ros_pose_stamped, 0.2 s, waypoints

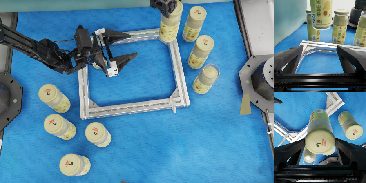R 161 -124 257, 0 -2 -100, 79 -61 1, 55. L 127 -3 116, 26 -97 0, -97 -26 1, 62. Camera -255 -12 784, 32 -1 -95, -6 -100 -1
right_pose: {position: {x: 0.1605, y: -0.1245, z: 0.2572}, orientation: {x: 0.897, y: 0.443, z: -0.006, w: 0.009}}
right_gripper: {position: 0.0548}
left_pose: {position: {x: 0.1271, y: -0.0033, z: 0.1160}, orientation: {x: 0.563, y: -0.428, z: 0.559, w: 0.433}}
left_gripper: {position: 0.0622}

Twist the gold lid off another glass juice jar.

right_pose: {position: {x: 0.1512, y: -0.1138, z: 0.2372}, orientation: {x: 0.902, y: 0.429, z: 0.004, w: 0.037}}
right_gripper: {position: 0.0403}
left_pose: {position: {x: 0.1270, y: -0.0053, z: 0.1140}, orientation: {x: 0.563, y: -0.431, z: 0.559, w: 0.430}}
left_gripper: {position: 0.0632}
